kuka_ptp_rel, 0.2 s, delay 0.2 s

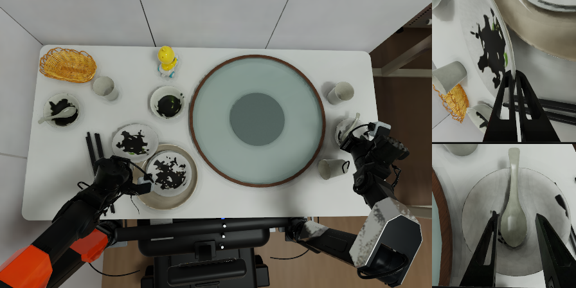R joints -27 92 -36 -14 5 -6, 311 -486 68, 69 -27 -67, -36 -93 0, 32. L joints -31 77 -36 13 10 77, 232 235 80, 60 -11 -80, -77 19 -61, 4. Camera 150 7 853, 17 -5 -98, -1 -100 5

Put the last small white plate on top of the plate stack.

R: GRIP(31.8)
L: PTP_REL {A1 -10.93, A2 -1.51, A3 0.78, A4 1.75, A5 6.62, A6 -8.03}
L: GRIP(0.0)
